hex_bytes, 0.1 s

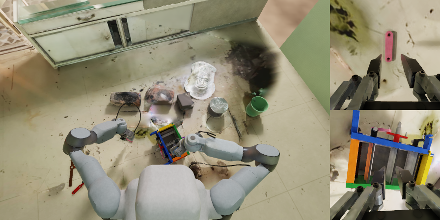R 87 1241 278, -26 95 16, -61 -29 74, 19. L -277 1442 388, 2 100 -1, -48 0 -88, 31. Camera 1509, 2 91 41, 100 -2 0

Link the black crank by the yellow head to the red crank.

800800800800800800CEB8067F780480280281BAE0
